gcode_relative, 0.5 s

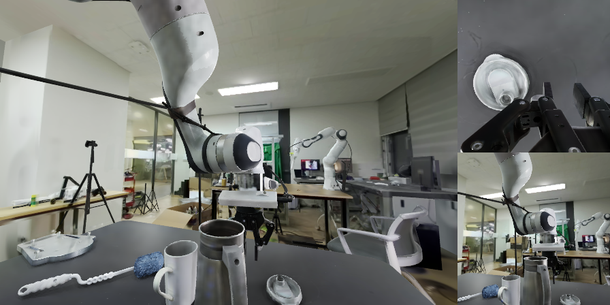R 630 -145 103, -2 -3 -100, -14 99 -2, 29. Camera 190 -279 344, 91 42 8, 42 -91 1

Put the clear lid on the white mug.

G91 G1 X7.8 Y-18.6 Z-22.9 A0.6 B-0.1 C3.2 S28.8
